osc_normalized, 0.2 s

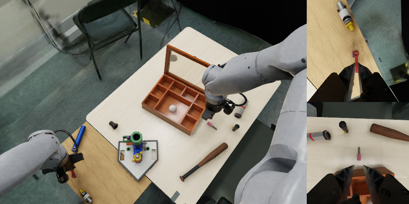R 301 -415 77, -13 -5 -99, -37 93 0, 21. L 396 185 39, -2 1 -100, 12 99 1, 6. Camera 91 -19 902, 41 -23 -88, -48 -88 0

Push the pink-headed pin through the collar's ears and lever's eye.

[0.000, 0.000, 0.000, 0.000, 0.000, 0.000, 0.43, -0.002, 0.000, 0.088, 0.000, 0.000, 0.000, 1.00]
